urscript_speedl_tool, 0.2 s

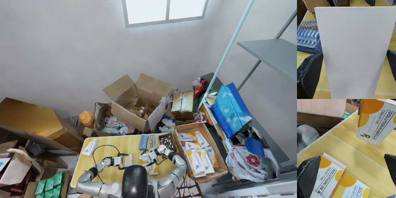R -62 992 252, -85 35 -39, -50 -31 81, 81. L -191 982 244, 88 45 18, 12 17 -98, 75. Camera 1125, -2 74 67, 100 3 0

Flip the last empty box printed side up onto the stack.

speedl(in_tool([0.020, 0.012, 0.008, -0.21, 0.21, 0.19]), a=5) # right
rq_move(0) # right
speedl(in_tool([0.040, 0.008, 0.019, 0.07, 0.35, -0.05]), a=5) # left
rq_move(53) # left
